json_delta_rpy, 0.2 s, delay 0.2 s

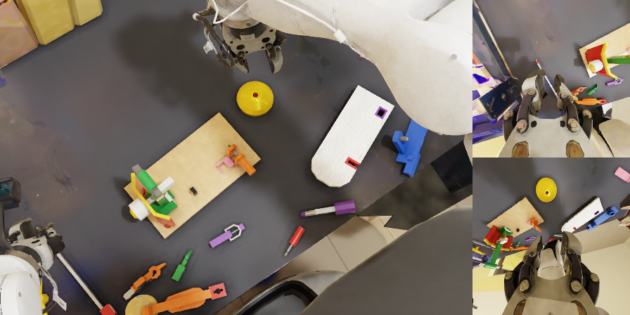R 499 -197 219, -17 -9 -98, -34 -93 14, 37. L 468 246 177, 47 -17 -87, -35 -94 0, 15. Camera 208 46 1001, 22 -15 -96, -56 -83 0

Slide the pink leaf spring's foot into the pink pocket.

{"right": {"position": {"x": 5.0, "y": -22.0, "z": 9.5}, "rotation": {"roll": -4.2, "pitch": -1.5, "yaw": 7.0}}, "left": {"grip": 0.13}}
